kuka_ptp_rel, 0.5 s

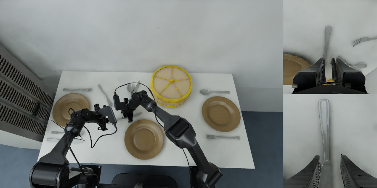R joints 43 138 -112 31 57 -76, 327 130 42, -12 47 -87, 97 24 0, 25. L joints -4 83 -46 -27 43 80, 289 204 110, 28 -30 -91, 91 39 15, 25. Camera 12 -1 990, 43 2 -90, 1 -100 -2

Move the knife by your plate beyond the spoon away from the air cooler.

R: PTP_REL {A1 -0.03, A2 1.57, A3 1.45, A4 1.39, A5 -2.02, A6 -2.40}
R: GRIP(26.1)
